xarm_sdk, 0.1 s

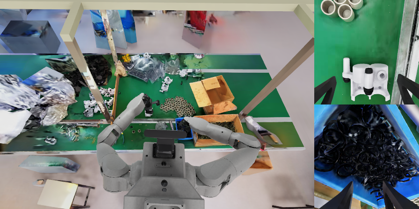R 479 -217 75, 17 -12 -98, 62 78 1, 43. L 648 94 70, 5 -26 -97, -99 -12 -1, 89. Camera -108 38 1422, 51 0 -86, 3 -100 2
right.set_servo_cartesian([478.8, -217.3, 74.6, 179.6, 11.9, 141.6])
right.set_gripper_position(407)
left.set_servo_cartesian([647.8, 94.3, 70.3, -179.1, -15.1, -83.1])
left.set_gripper_position(842)

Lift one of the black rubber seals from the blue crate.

right.set_servo_cartesian([475.5, -219.2, 68.9, 179.7, 12.7, 139.6])
right.set_gripper_position(412)
left.set_servo_cartesian([645.0, 94.2, 60.2, -180.0, -14.8, -82.9])
left.set_gripper_position(849)
